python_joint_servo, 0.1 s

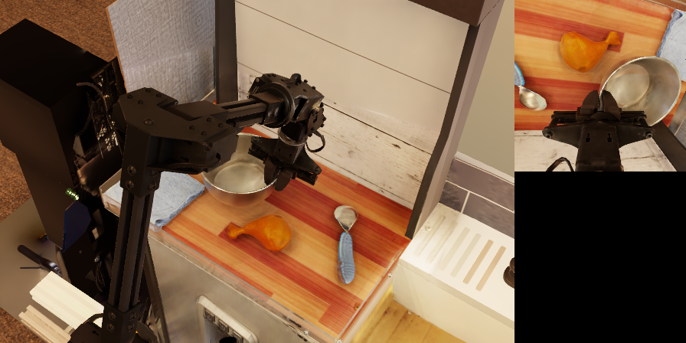R joints 1 23 9 12 62 -16, 343 36 57, -4 18 -98, -17 97 19, 4. Camera -174 -297 775, 54 38 -75, 58 -82 0
arm.servo_j([0.017, 0.398, 0.161, 0.211, 1.082, -0.278])
arm.gripper.move(0.004)

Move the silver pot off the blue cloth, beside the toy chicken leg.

arm.servo_j([-0.040, 0.473, 0.070, 0.201, 1.092, -0.341])
arm.gripper.move(0.000)
